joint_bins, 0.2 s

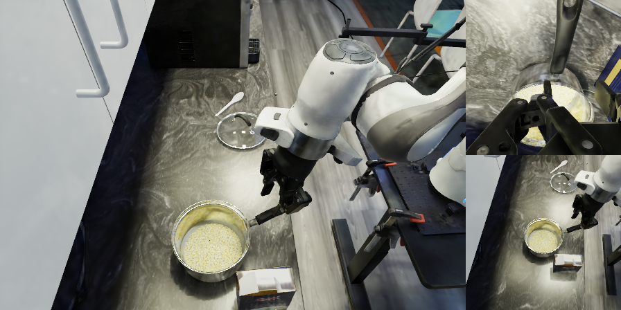R joints 12 8 4 -121 0 144 -7, 598 177 175, 22 8 -97, -37 93 -1, 51. Camera 697 523 739, -3 -65 -76, -100 5 0

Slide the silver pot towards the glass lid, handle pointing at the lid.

128 130 127 126 127 131 134 147
